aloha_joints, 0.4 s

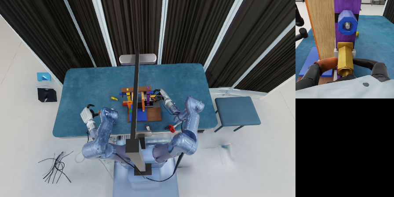R joints 65 -84 -14 -89 -45 71 48, 457 -91 158, 2 96 -27, 100 -1 3, 24, tips 3 102 109, -8 124 134, -13 79 74, -29 85 66, -47 88 59. L joints -83 -118 53 -118 -46 114 -90, 352 346 189, 69 -53 -50, 70 68 24, 51, tips 0 95 122, 14 141 136, 23 76 91, 36 82 75, 55 87 71. Camera -157 -29 1265, 47 -2 -88, -5 -100 -1
[-1.456, -2.067, 0.929, -2.062, -0.807, 1.984, -1.569, 0.49, 0.000, 0.095, 0.122, 0.014, 0.141, 0.136, 0.023, 0.076, 0.091, 0.036, 0.082, 0.075, 0.055, 0.087, 0.071, 1.136, -1.460, -0.244, -1.562, -0.783, 1.239, 0.840, 0.24, 0.003, 0.102, 0.109, -0.008, 0.124, 0.134, -0.013, 0.079, 0.074, -0.029, 0.085, 0.066, -0.047, 0.088, 0.059]

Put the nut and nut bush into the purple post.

[-1.456, -2.067, 0.929, -2.062, -0.807, 1.984, -1.569, 0.54, -0.001, 0.096, 0.121, 0.014, 0.141, 0.136, 0.023, 0.076, 0.091, 0.036, 0.082, 0.076, 0.055, 0.087, 0.071, 1.127, -1.473, -0.242, -1.545, -0.789, 1.239, 0.841, 0.29, 0.003, 0.102, 0.110, -0.008, 0.124, 0.134, -0.013, 0.079, 0.074, -0.029, 0.085, 0.066, -0.047, 0.088, 0.059]
